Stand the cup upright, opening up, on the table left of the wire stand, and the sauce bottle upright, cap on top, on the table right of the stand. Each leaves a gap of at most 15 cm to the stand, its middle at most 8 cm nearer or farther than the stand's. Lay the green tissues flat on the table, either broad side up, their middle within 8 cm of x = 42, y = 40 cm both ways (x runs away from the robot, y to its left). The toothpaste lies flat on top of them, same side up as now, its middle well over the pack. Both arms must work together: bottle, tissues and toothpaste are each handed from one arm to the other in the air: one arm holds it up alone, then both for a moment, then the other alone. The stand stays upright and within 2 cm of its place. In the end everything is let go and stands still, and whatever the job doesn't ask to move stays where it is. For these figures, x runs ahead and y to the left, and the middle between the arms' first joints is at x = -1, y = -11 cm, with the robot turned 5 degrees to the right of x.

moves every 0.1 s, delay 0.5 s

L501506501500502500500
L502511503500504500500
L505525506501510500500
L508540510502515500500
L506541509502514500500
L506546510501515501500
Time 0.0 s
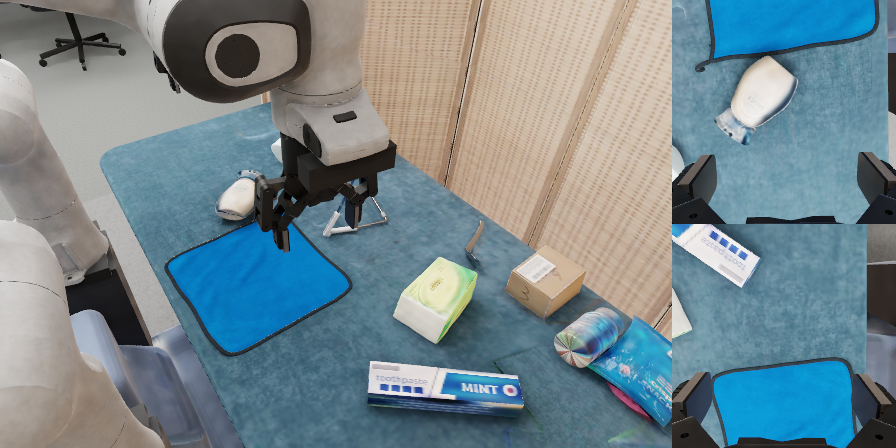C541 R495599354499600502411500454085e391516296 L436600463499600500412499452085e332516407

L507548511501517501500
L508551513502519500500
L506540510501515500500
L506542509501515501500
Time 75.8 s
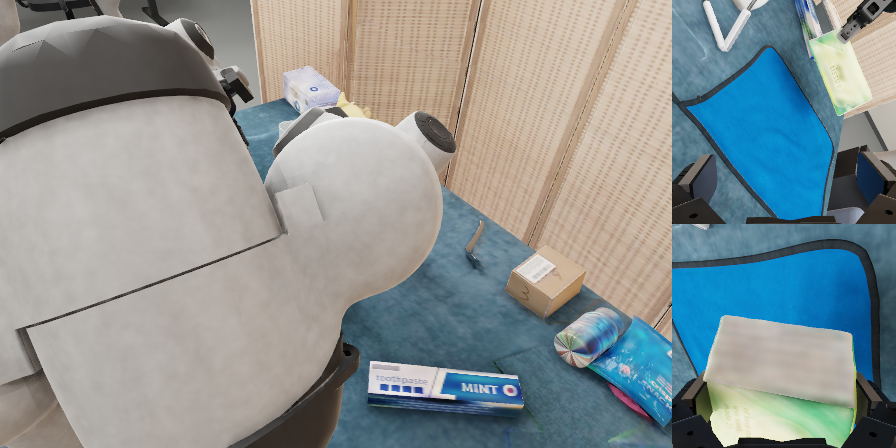C541 R493646401455585528532545417077e481540284 L448641471541541418476418447085e377520465

R489495531505506502490 L506491472497502515500
R492497526504505502490 L505493477498501512500
R494498522504504502490 L503495481498500510500
R495499521504504502490 L503496482498500509500
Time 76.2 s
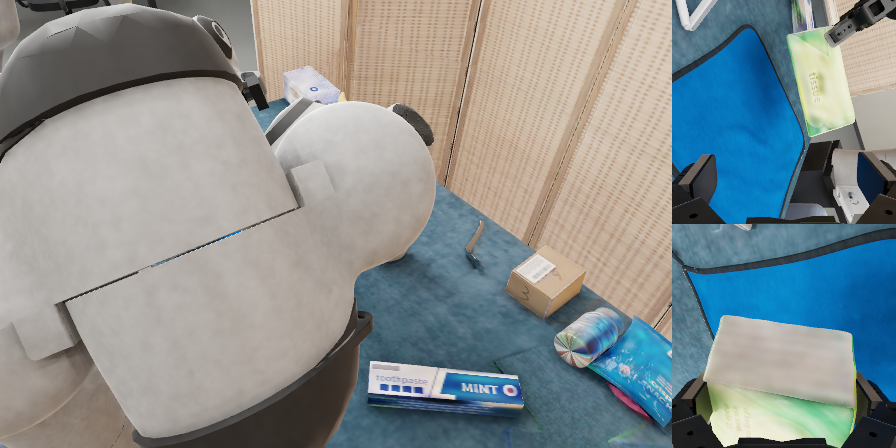C541 R487644411455582535525549416077e483540288 L454637459529541414489412454085e381519460

R496499520504504502490 L502496483499501508500
R497498519504503502490 L502497484499501507500
R497498517504503502490 L501497486499500507500
R498498516504503501490 L500499487500500506500
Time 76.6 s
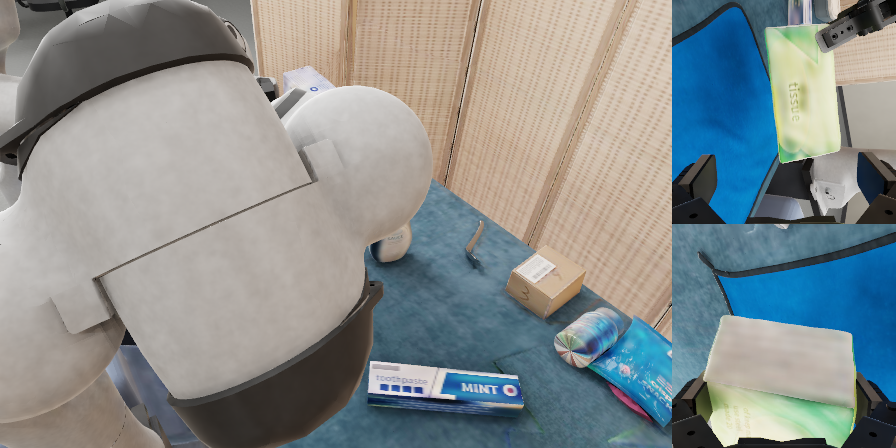C541 R483642419456581539520551416077e484540292 L458635450521541411499410457085e384518457

R499498515504503501490 L500500488500500505500
R499498515503502501490 L499501488500500505500
R499499513503502501490 L498502490500500505500
R500499512503502501490 L497502492501499504500
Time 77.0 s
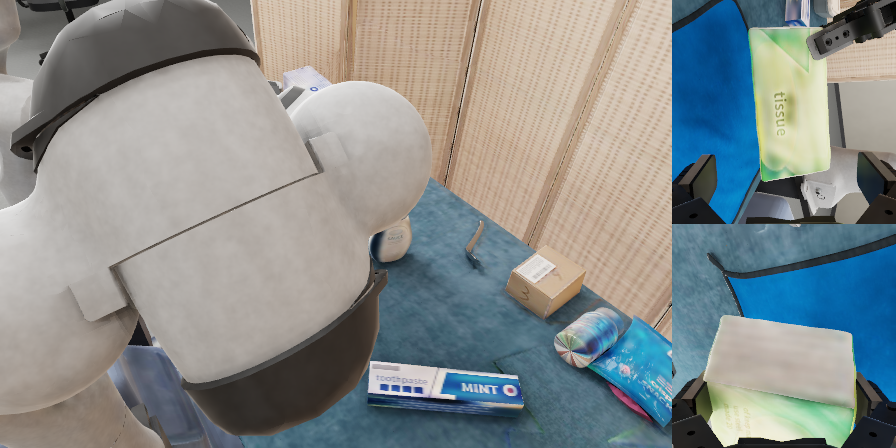C541 R481642422456580540518552416077e485540294 L459635446518541410502409459085e385518456

R501499511503502501490 L496503494501499504500
R502499511503502501490 L496503495501499504500
R502499510503501501490 L495503495501499504500
R501499509503501501490 L495503495501499504500
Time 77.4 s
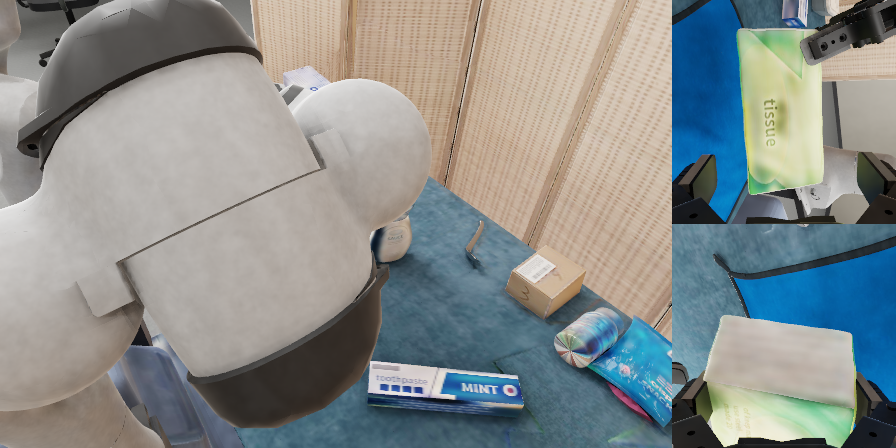C541 R481642424456580541517553417077e485540295 L460634443517540410504409460085e385518456

R501499507 L496503496501499503500
R502499505 L497503498
R502499502 L497501501
L498500502
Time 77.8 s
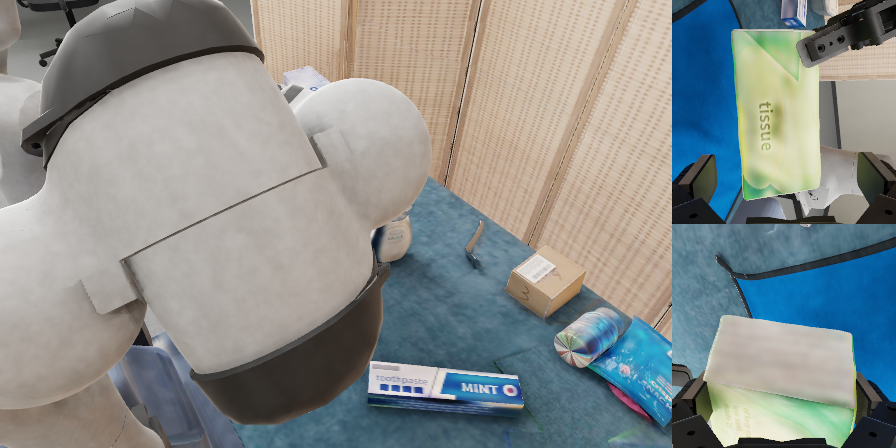C541 R481642424456579542516553417077e486541295 L461634442516540410505408460085e386518456

L498499503
L499499502
hold
hold
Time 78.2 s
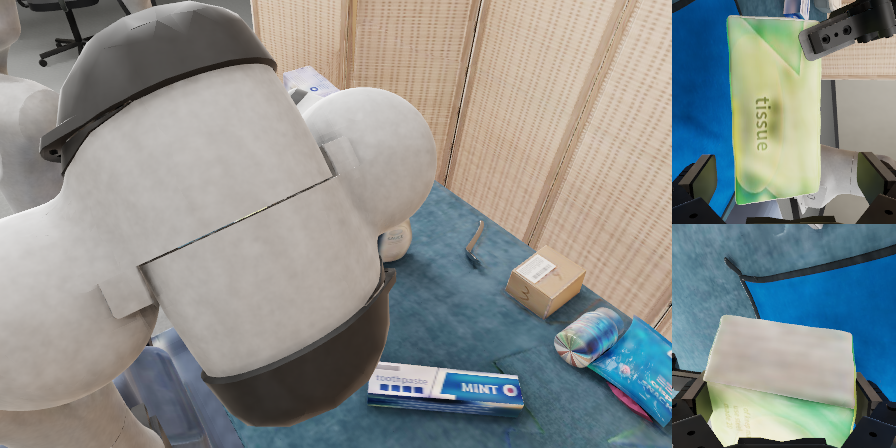C541 R481642426456578544514555418077e487542296 L460635441515540410507409460085e386518455

hold
hold
hold
hold
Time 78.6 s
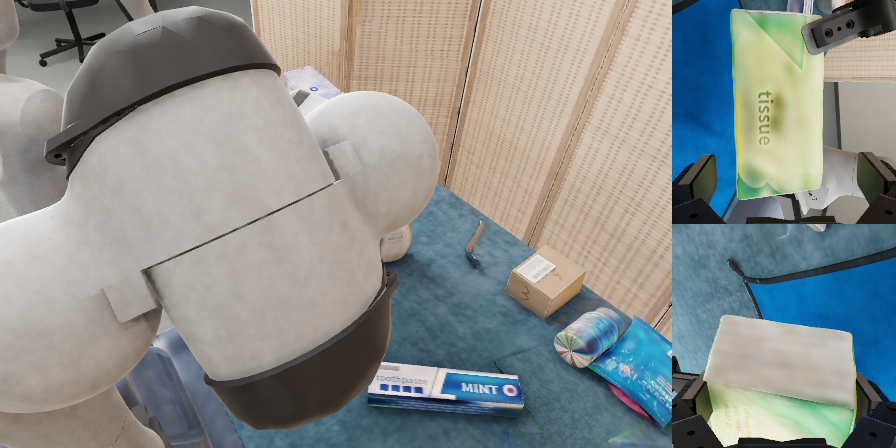C541 R481642427456578545514555418077e487543296 L460635441516541410508409459085e385517454

L501503497
L502505494499501499500
L505510485498501498500
L507514478497501498500
L508514480496501497500
L508515479496501497500
L508514482497501497500
L508513483498501497500
L508511484498501497500
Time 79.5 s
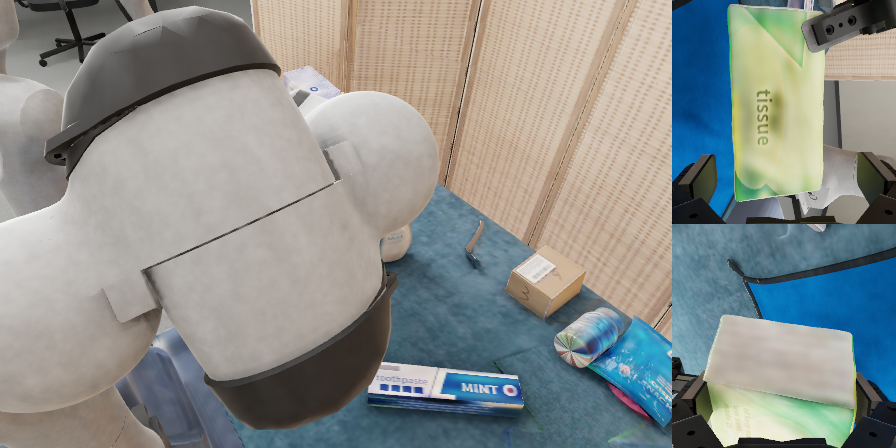C541 R481642427456578545514555418077e487543296 L460635439516541410508409459085e385517454

L507509486498501497500
L506507490498501498500
L506507491
L506507491
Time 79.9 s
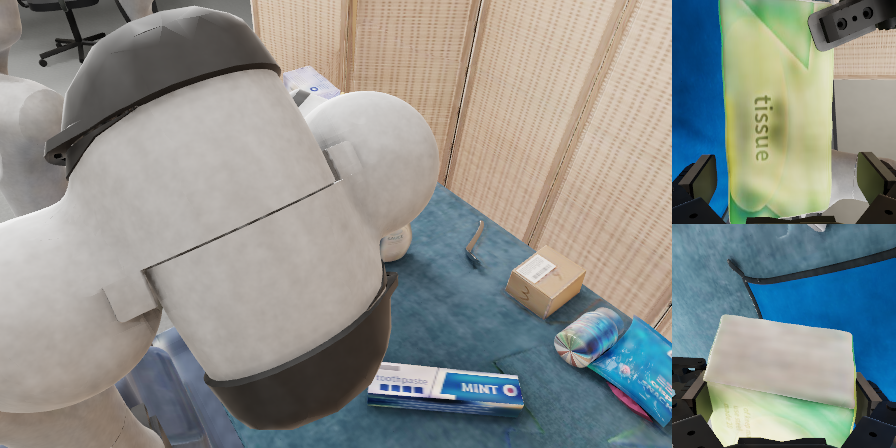C541 R481642427456578545514556418077e487543296 L460639434515539409507408461085e387518456

L506508489
L506508489
L506507491
L505505494
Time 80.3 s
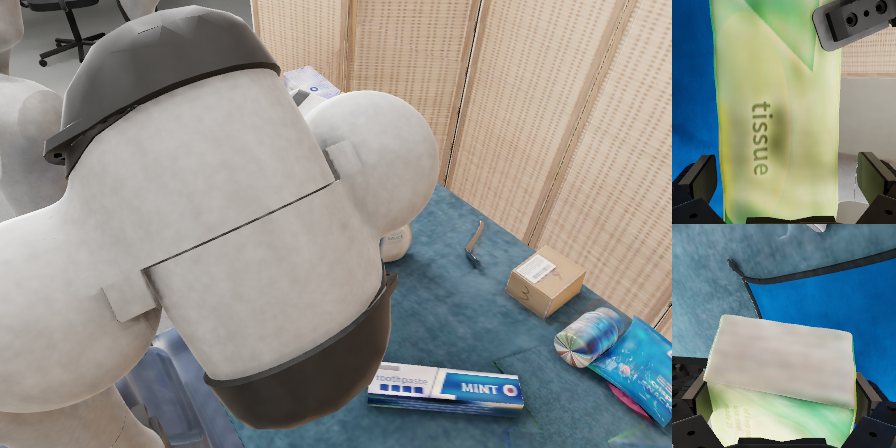C541 R481642427456578545514555418077e487542296 L461640430515539409507408462085e388519456

L505504496
L505504497
L504504498
L503503499
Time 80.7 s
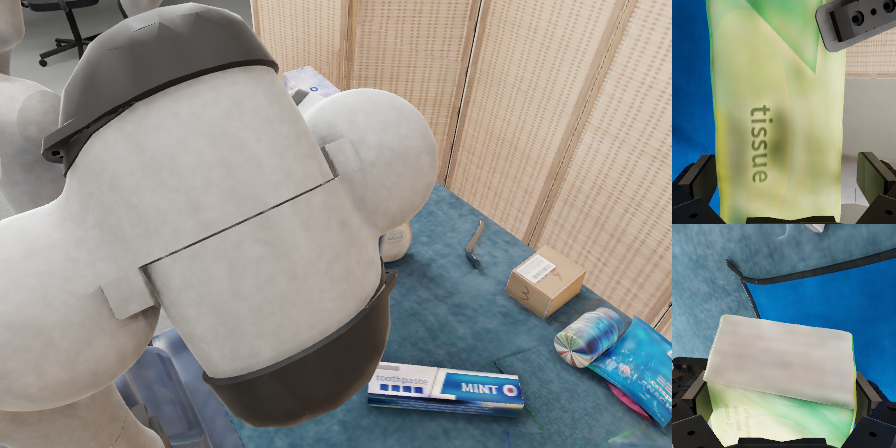C541 R481642426456578544515555418077e487542296 L462641428515539409507408462085e389519457

L503501501
L502500502
L502499503
L502499503
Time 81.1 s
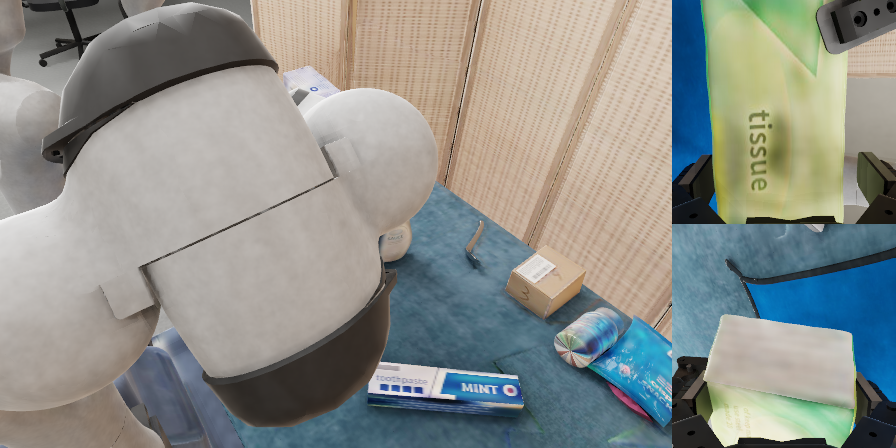C541 R481642426456578544515555418077e487542296 L462642427515538409506408462085e389520457

L501499502
hold
hold
hold
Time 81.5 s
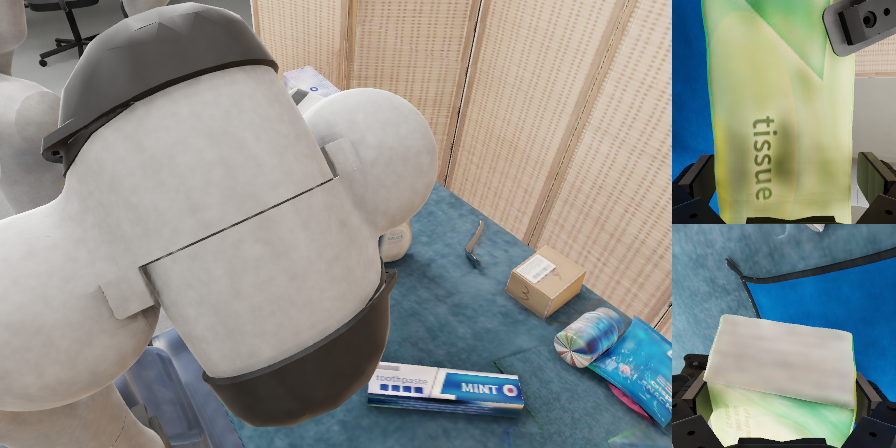C541 R481642426456578544515555418077e487542296 L462643427515537408505407463085e390520458

hold
hold
hold
hold
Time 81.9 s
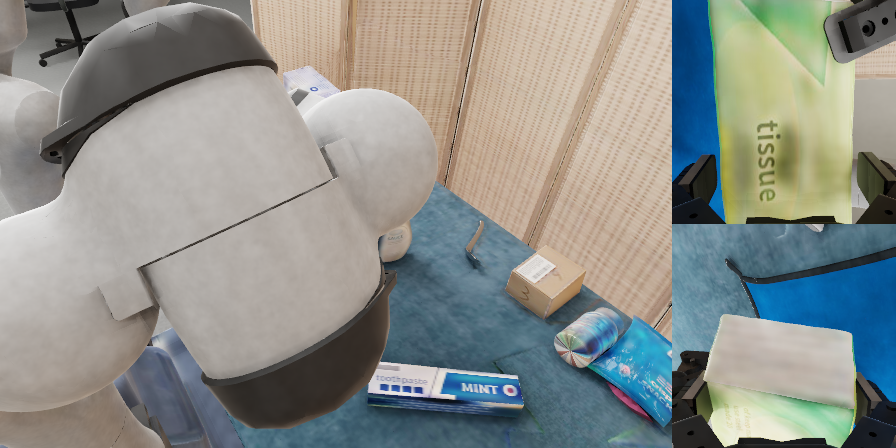C541 R481642426456578544515555418077e487542296 L463643427515538409505407463085e390520458

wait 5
L499499500500500500460
L499499500500500500460
L500499500500500500460
L500499500500500500460
L500499499500500500460
L500500499500500500460
L500500499500500500460
L500500499500500500460
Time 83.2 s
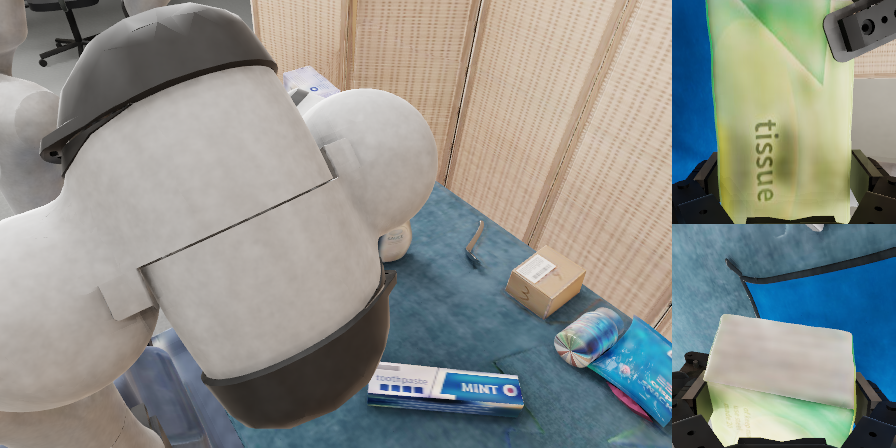C541 R481642426456578544515555418077e487542295 L463642427515537408505407463068e390521458

hold
hold
hold
hold
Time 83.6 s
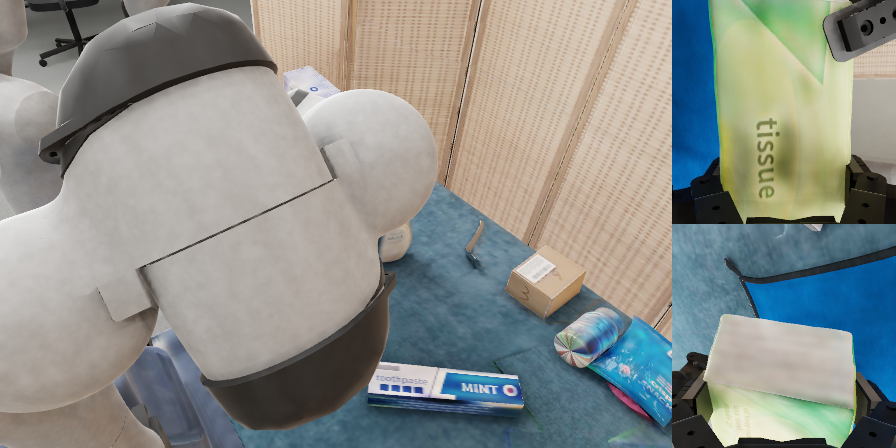C541 R481642426456578544515555418077e487542295 L463642428515537408505407463056e390521458

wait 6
R500499502500500500514
R500499501500500500508
R500499501500500500508
hold
R501499500
R502498500
R506490496
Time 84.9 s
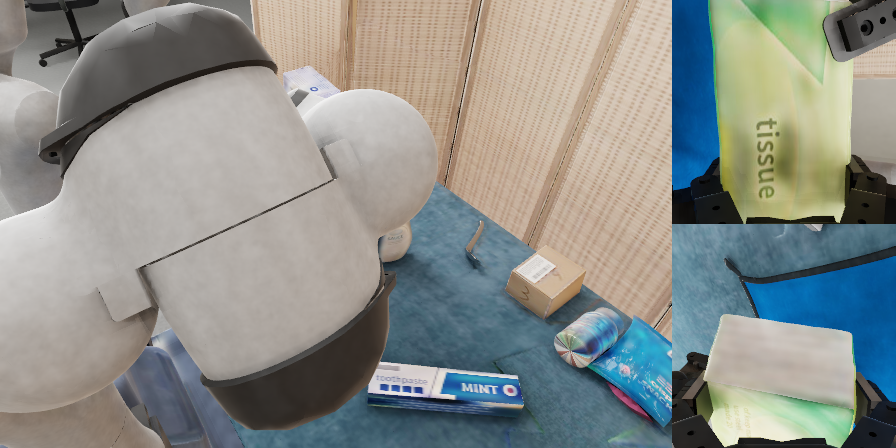C541 R481642426456578544515555418079e487542295 L463642427515537408505407463056e390521458

R510483491
R518474483
R525468476499501500500
R522474479
R525484473496501502500
R526494467494501503500 L500500503
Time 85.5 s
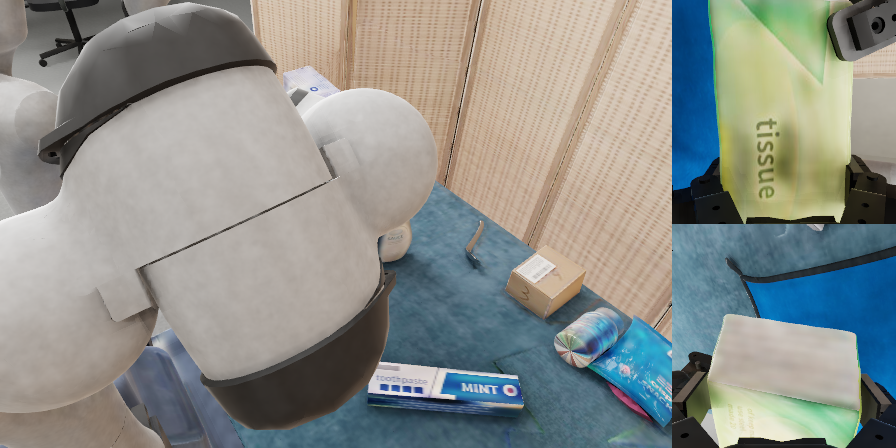C541 R481641426456578544515555418085e486542295 L463642427515537408505407463056e390521458

R521499471495500503500 L500500503
R524504468494501502500 L496501510
R526508465493500502500 L492502518
R524509467493500502500 L491502520
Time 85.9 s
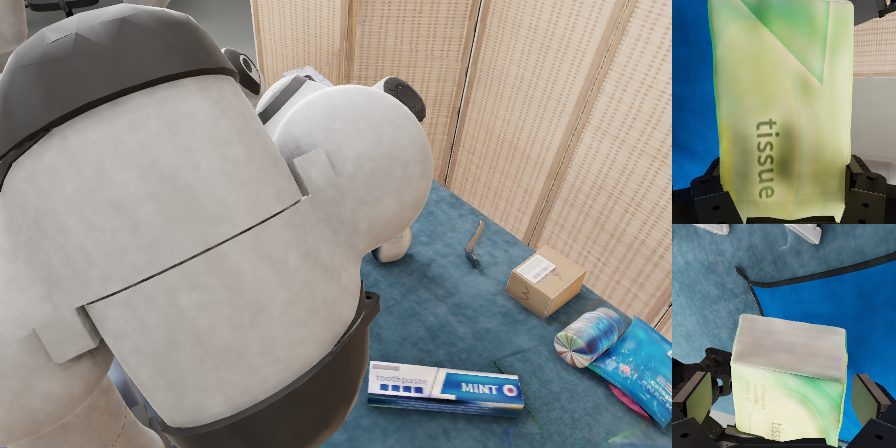C541 R487633422457578545515555418085e483540288 L463642427515537408505407464056e390521458

R527511465493500502500 L484504530
R528513464493500501500 L479504537
R528513464492500501500 L476503541
R528513463492500501500 L476502544499501499490
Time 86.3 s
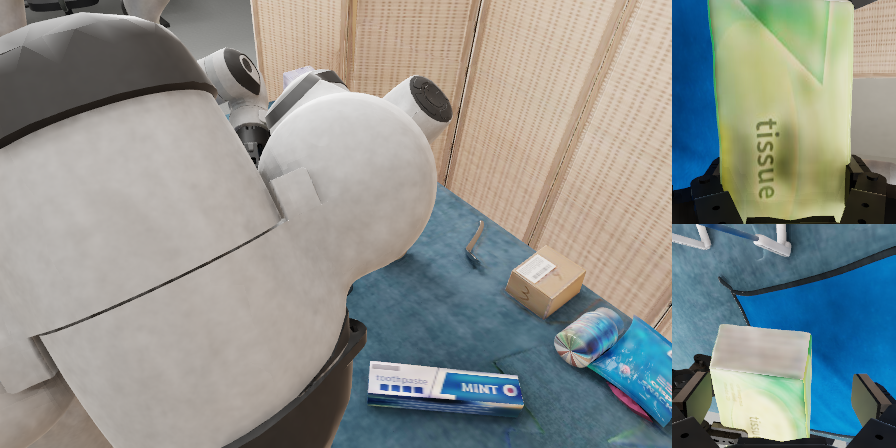C541 R494632415457580543511551415085e481540284 L463642427516537408505407464056e390521458

R528512464492500501500 L476502546499500498490
R528512464492500501500 L476503546
R522510470494500501500 L481502536498501499490
R522509469494500501500 L481502536498500499490
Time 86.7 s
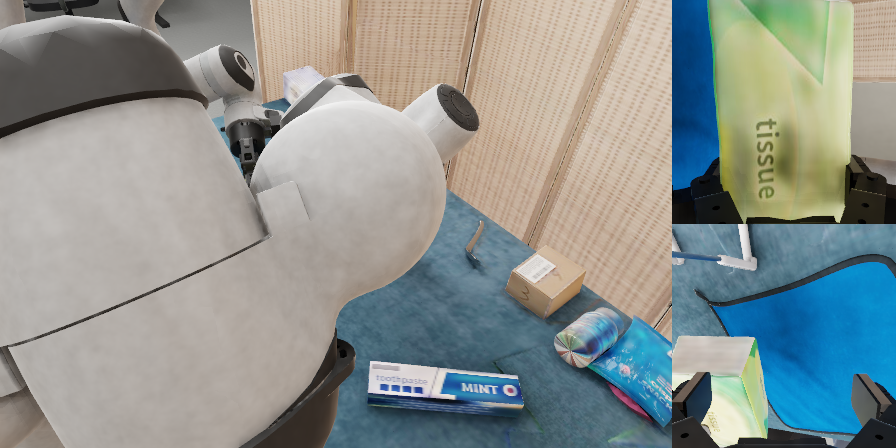C541 R501634407457581539508547412085e479540282 L459644435517539409507408462056e388521460

R523509468493500501500 L480502537498499499490
R525510465493500501500 L477502541499498499490
R522509469494499500500 L480501535
R522509469494499500500 L479502537499498499490
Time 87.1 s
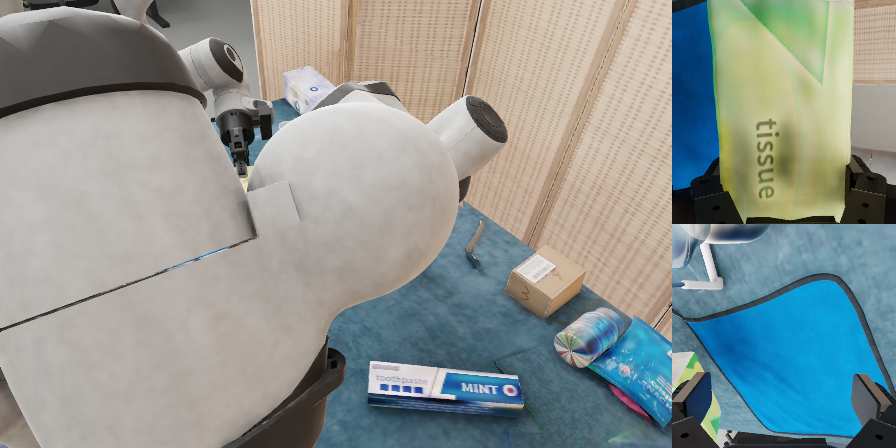C541 R509637399457583535506541409085e478539282 L452645448520540410508408461056e385521463

R523509468493499501500 L478502538499498499490
R526510466492500501500 L476503542499497499490
R522509471493499500500 L479502535
R523509471493499500500 L478502537498498499490
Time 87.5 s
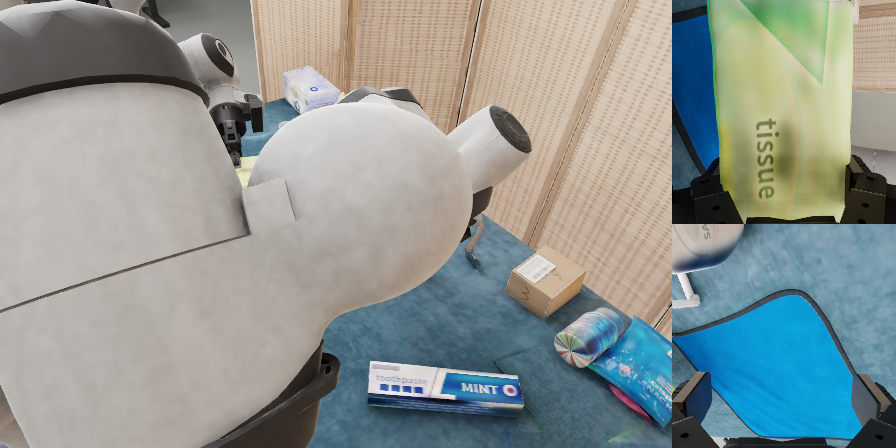C541 R515639392457584532503537407085e478538282 L447647458523540412510409461056e383523467

R524510470493499500500 L478502539498498499490
R527511467492499500500 L476503543499498499490
R523509470493498499500 L479503536e498511515
R524509470493498499500 L478503537499498499490
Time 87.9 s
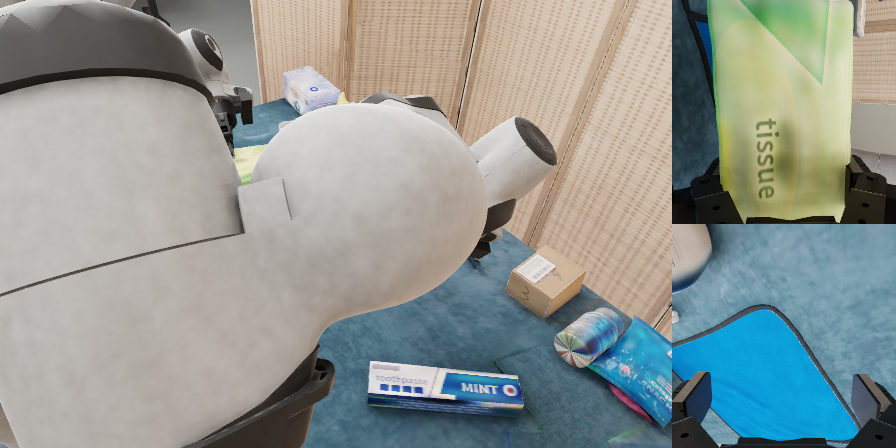C541 R521641385457585529500532405085e478538283 L442648469529541414513409461056e380524469

R524508469492499499500 L477503538499498499490
R527509466492499500500 L476504541499498500490
R523507470493499500500 L479502535
R524507469493499500500 L478503537499499499490
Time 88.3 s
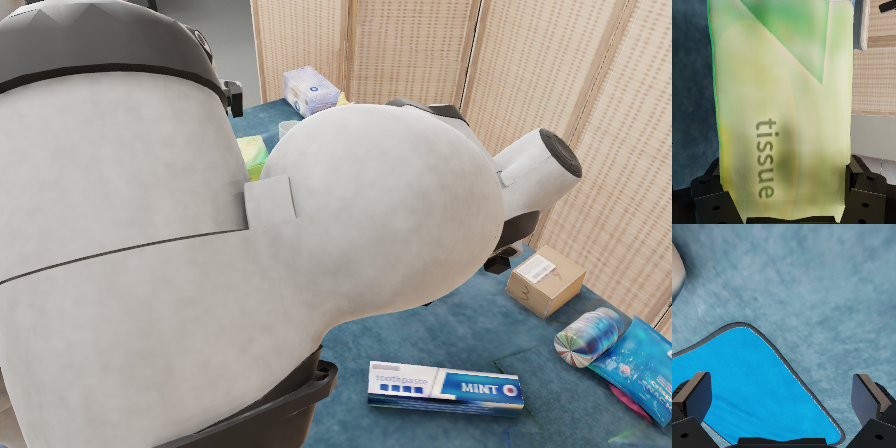C541 R527644379457586526498528404085e478538284 L436649480534542416515409461056e377526473

R524508468493499500500 L477503539499498499490
R527509466492499500500 L474504543499497500490
R522507471493498500500 L477503536
R523507470493498500500 L476503537498498500490
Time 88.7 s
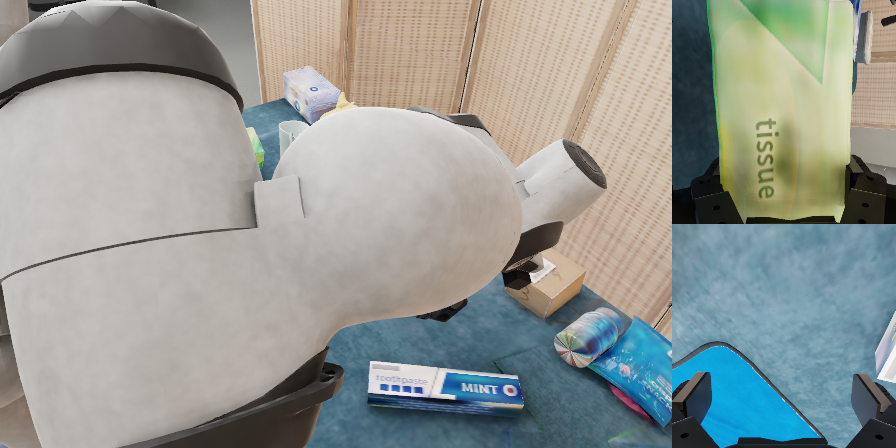C541 R533646373458588523496523403085e480539285 L431650490539543418518409461056e375528476

R525507469493499500500 L476503538498498500490
R528508466493499500500 L474504542498498500490
R523506471494499500500 L478503535
R526507469494499500500 L478507534498499501490
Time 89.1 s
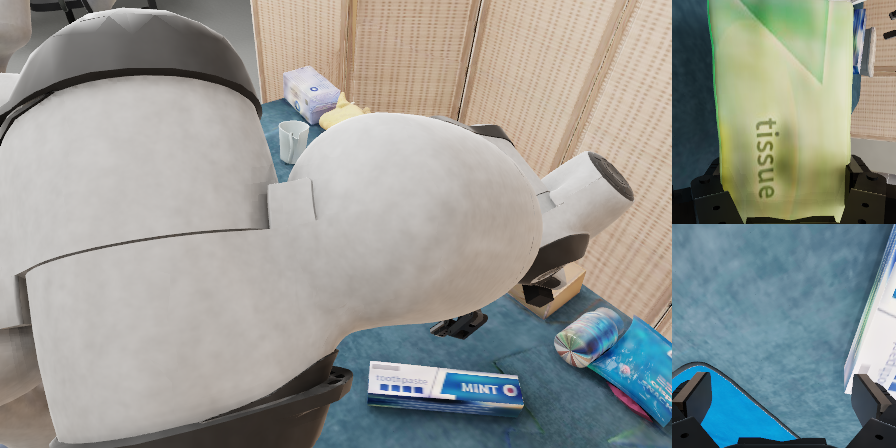C541 R539648366458589519493518402085e481539286 L426652501543543421520410462056e373531480

R527508467493500500500 L480510532498499501490
R528509467493500501500 L481511529498499501490
R526512469494500501500 L484513523
R522513474495499501500 L487513516
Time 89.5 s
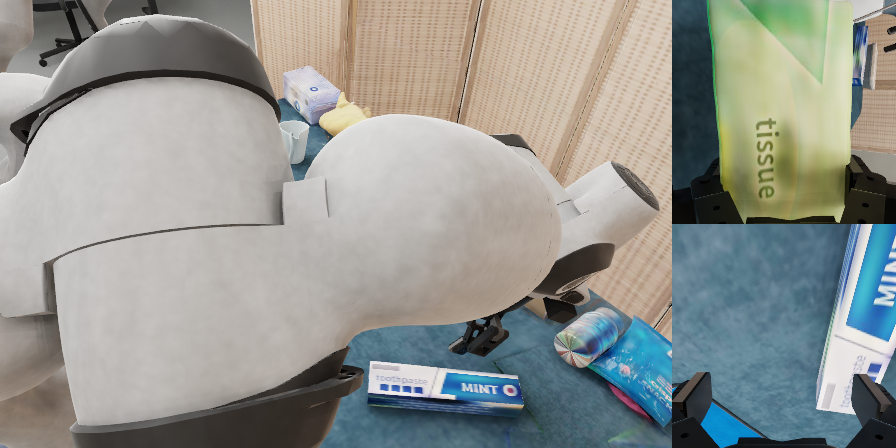C541 R545650359459590515491512401085e482540288 L420653512548543424522410463056e370535484

R518514478496499501500 L490513511497502501490
R515512481497499501500 L492511508498502501490
R512509484 L493507506498503501490
R510508486 L493505505498503501490
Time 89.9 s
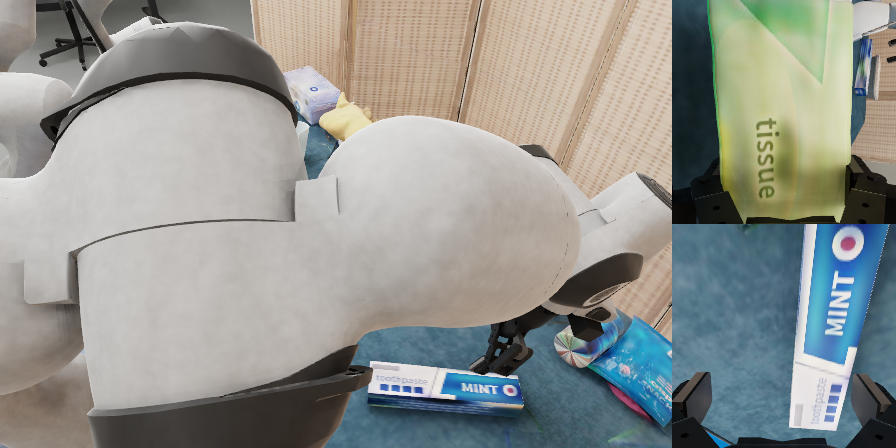C541 R552652351460591510489506401085e484542289 L416656520552543426523410463056e368540489

R508508487 L493504504499503501490
R506510488498498502500 L492504504499503501490
R506511488498498501500 L492504503499503501490
R506509489498498501500 L492503503499503501490
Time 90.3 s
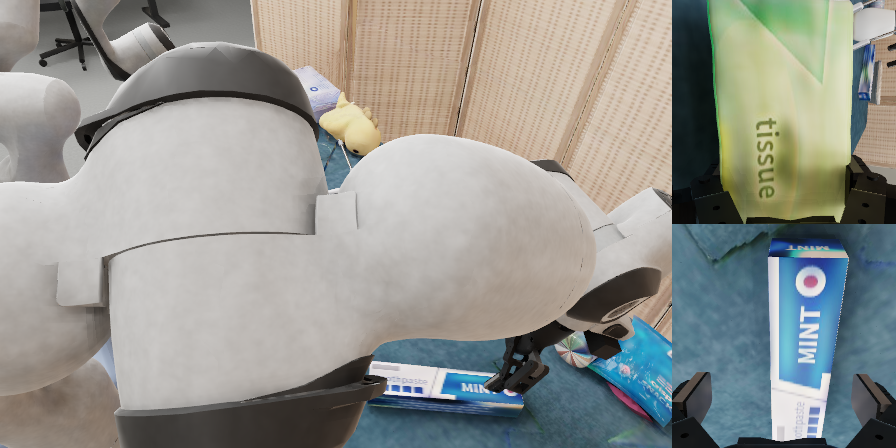C541 R556656346461592507488502401085e486544290 L415660523553543426523409464056e367544492

R505507490 L492503503499503501490
R505506491 L492502503500503501490
R505504492 L492501503500503501490
R505504492 L492500503500503501490
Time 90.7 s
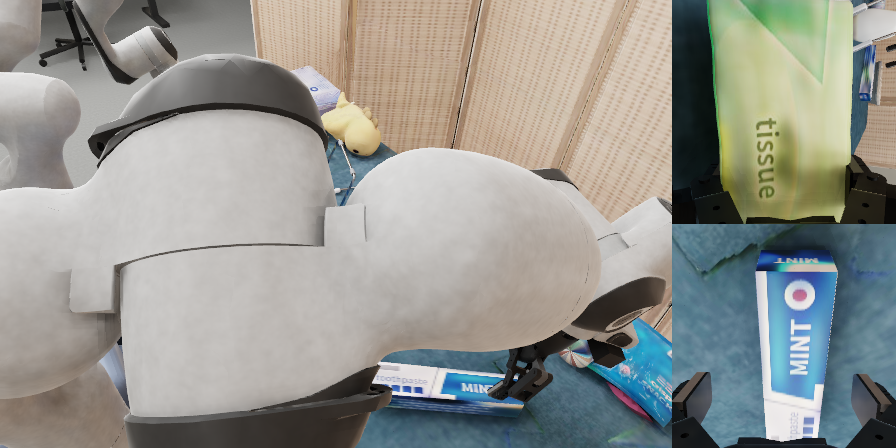C541 R557658345460592507487502401085e487545290 L415662524553542426523409465056e367546493

R506503492 L492500503500503501490
R506503492 L492500503500503501490
R506503492 L493500502500503501490
R506503492 L495500501
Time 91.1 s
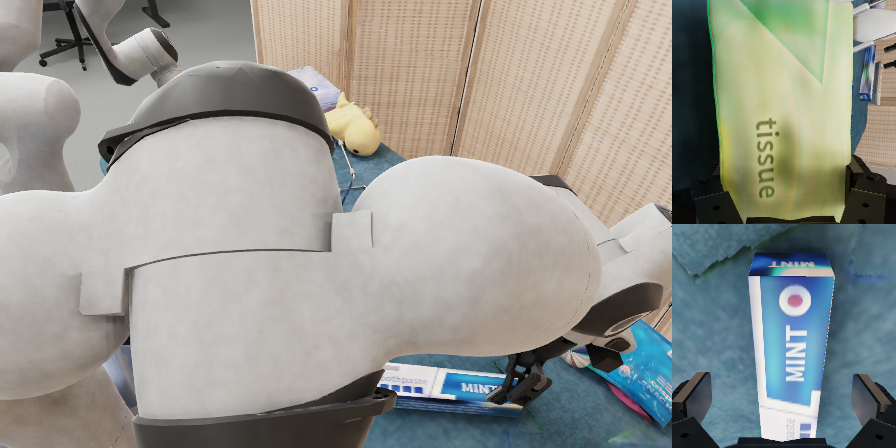C541 R557659344460591506487501401085e488546290 L415663524553542426523409465056e367547493

R505502493 L498501500
R503501495
R501500497
hold
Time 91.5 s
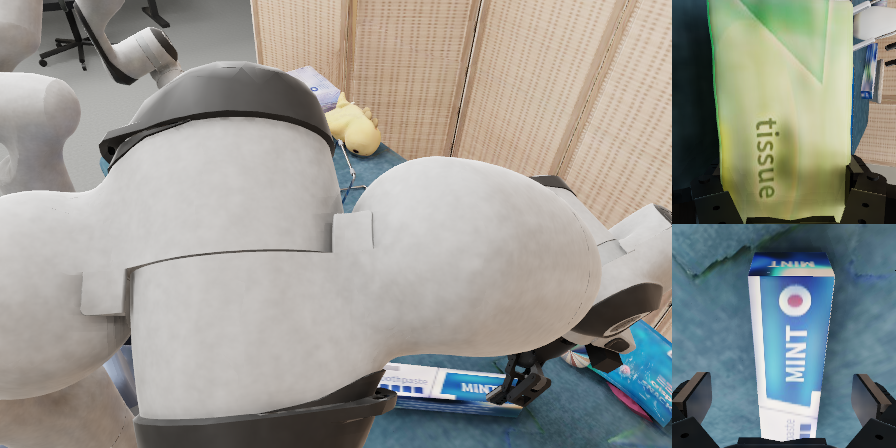C541 R557660344460591506487501401085e488546290 L414663524552542426524409465056e367547493

hold
hold
hold
hold
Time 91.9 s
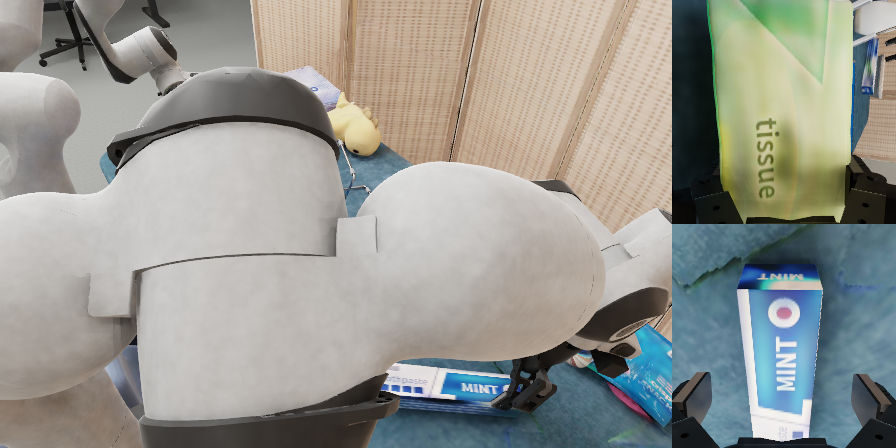C541 R558660342460592505488500401085e488547290 L412663525551542425523409465056e367547494

hold
hold
R498503500
R496506501
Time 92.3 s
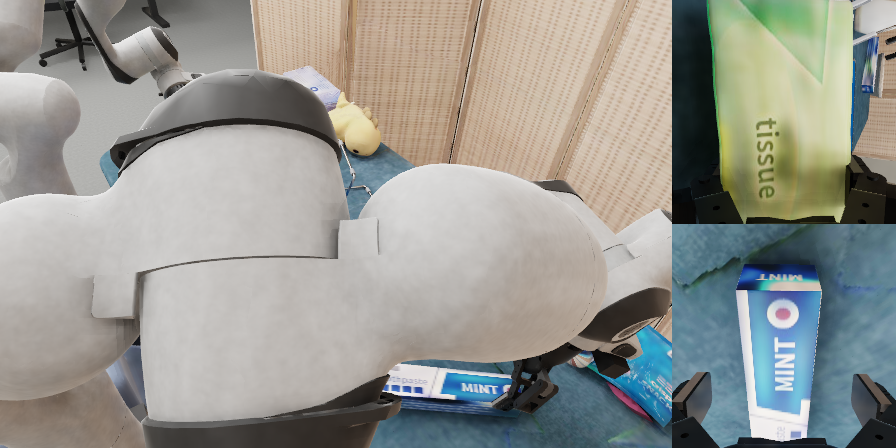C541 R558660342460591505489500401085e489547290 L413663524550542425523409465056e367548494

R491516502
R487525503
R483533504
R482538505
R485534505
R488527504
R493517504500502498500
R496509503500503497500
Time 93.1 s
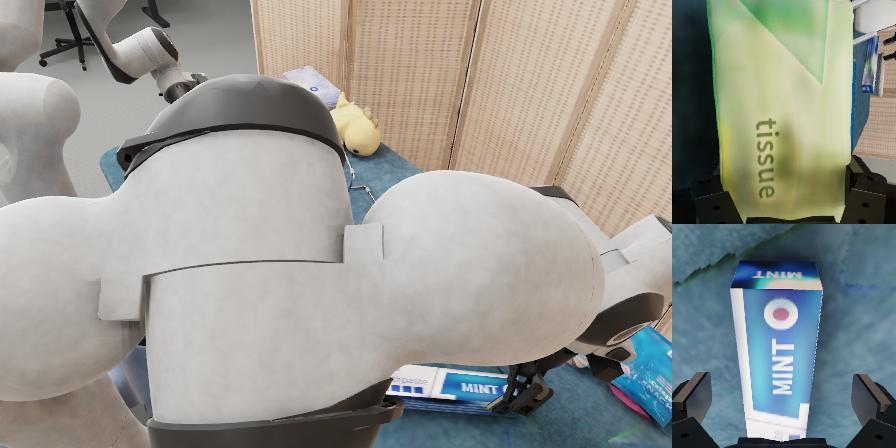C541 R556664342458591504490499401085e489548290 L413663524550542425523409465056e367548494

R499504503500503497500
R499503503500503497500
R499503503500503497500
R499503503500503497500
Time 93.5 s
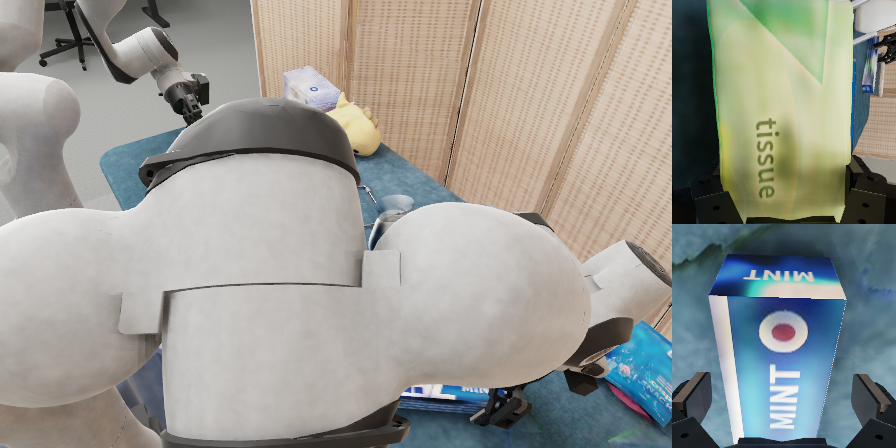C541 R552673342457590504491500400085e491551290 L413663524550542425523409465056e367548494

R498502502499502498460 L500499500500499500529
R497501500499502499460 L500499500500499500529
R498499498499501499460 L500499500500499500529
R499498497499500499460 L501499500500500500522
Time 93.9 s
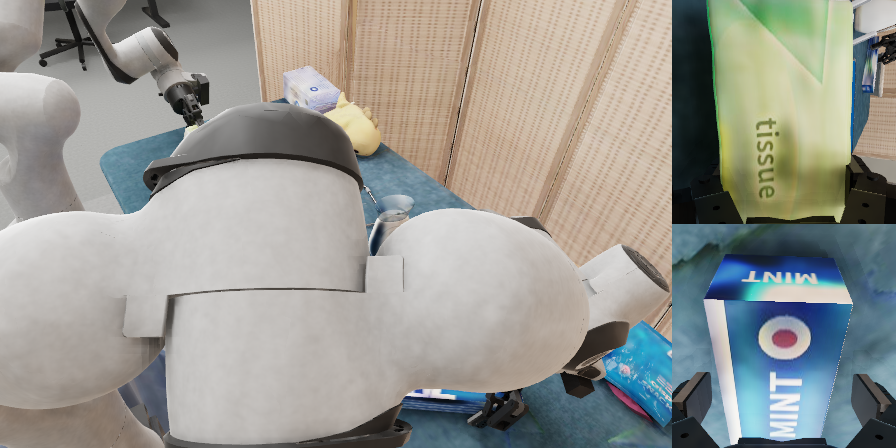C541 R552674343457590504491500400085e491552290 L413663524550542425523409465056e367548494

R499497497500500499460 L501499500500500500513
R498499498500500500460
R498500498500500500460
R498499498500500501460
